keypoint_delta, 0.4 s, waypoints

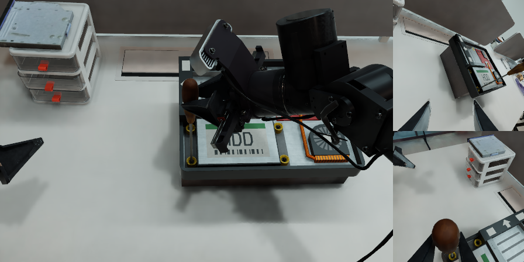R 5 424 350, -80 50 33, 38 0 93, 23. L -242 488 308, 64 29 71, 65 -69 -31, 44. Camera 701, 1 82 57, 100 -2 0

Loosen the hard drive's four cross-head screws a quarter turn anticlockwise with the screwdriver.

R497472485513496540499496496 L501500500503497499497503502
